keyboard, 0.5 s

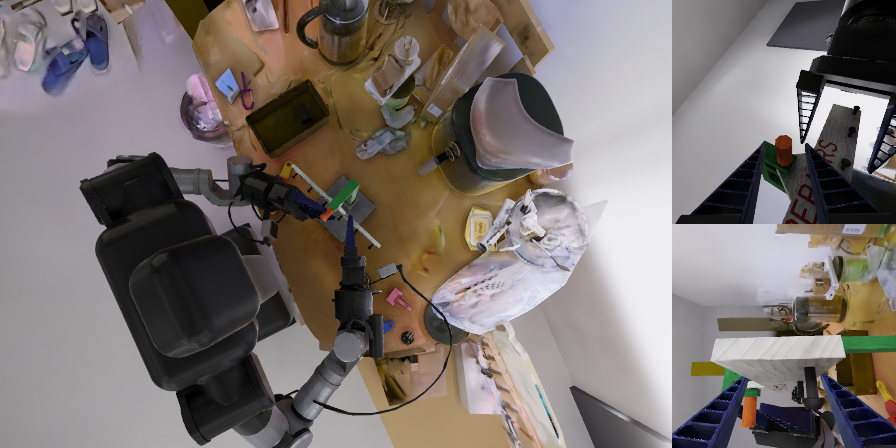R 41 1056 73, 4 -1 100, 1 100 1, 80. L -14 1012 85, 78 -49 -38, 39 86 -32, 45. Camera 1347, 1 100 6, 100 -1 0

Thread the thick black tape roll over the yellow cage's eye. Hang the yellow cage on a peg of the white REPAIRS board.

R> a4 f1 s41 k1 j1 L> a36 f18 s2 i2 q1 j1
